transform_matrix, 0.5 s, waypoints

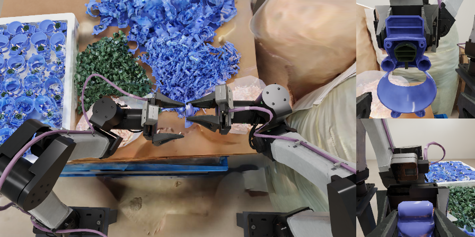R 275 -33 240, -1 100 0, 100 1 0, 33. L 269 -3 186, -1 -100 5, -100 1 -4, 80. Camera 68 -5 807, 31 1 -95, 3 -100 0
right matrix: 0.005 1.000 -0.005 0.275 0.002 0.005 1.000 -0.033 1.000 -0.005 -0.002 0.240; gripper: 0.033
left matrix: -0.039 -0.999 -0.013 0.269 0.047 0.011 -0.999 -0.003 0.998 -0.040 0.047 0.186; gripper: 0.080

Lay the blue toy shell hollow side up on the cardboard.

right matrix: 0.010 1.000 -0.002 0.275 0.004 0.001 1.000 -0.033 1.000 -0.010 -0.004 0.241; gripper: 0.022
left matrix: -0.045 -0.999 0.024 0.274 0.051 -0.027 -0.998 -0.018 0.998 -0.044 0.052 0.188
